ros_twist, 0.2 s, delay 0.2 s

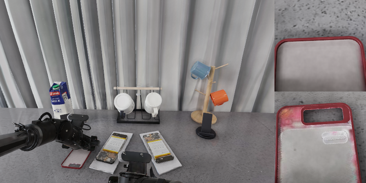R 327 -4 30, 61 -3 -79, -6 -100 -1, 99. L 511 205 31, 60 -9 -80, -14 -99 0, 76. Camera 5 -8 476, 92 0 -39, 0 -100 0

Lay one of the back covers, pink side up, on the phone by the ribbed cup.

right_twist: {linear: {x: -0.001, y: -0.001, z: 0.002}, angular: {x: 0.01, y: -0.02, z: -0.02}}
right_gripper: {position: 0.100}
left_twist: {linear: {x: 0.002, y: 0.002, z: 0.005}, angular: {x: 0.00, y: 0.00, z: 0.00}}
left_gripper: {position: 0.070}
